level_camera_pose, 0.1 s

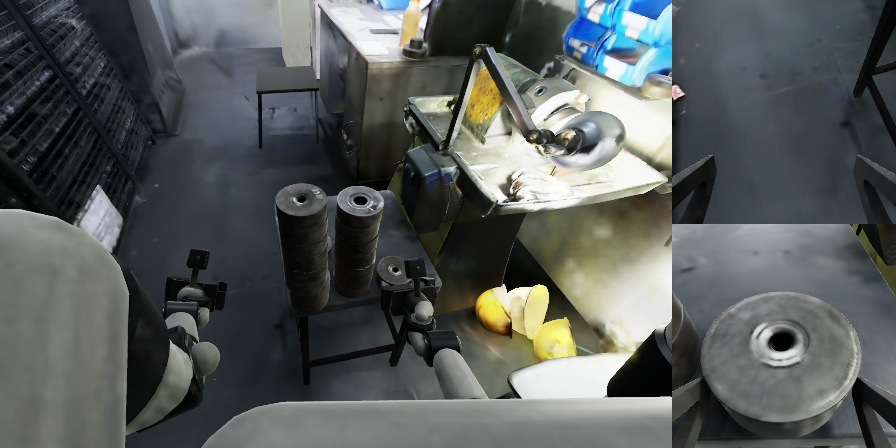R 190 694 513, -19 40 90, 98 1 20, 88. L -316 724 505, -12 66 74, 98 18 0, 89. Base. Camera 723, 3 69 72, 100 -4 0
R548674378481540590598501520088 L421681376488566574598518500089 B500500500

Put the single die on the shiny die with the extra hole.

R547674379481541589598501520090
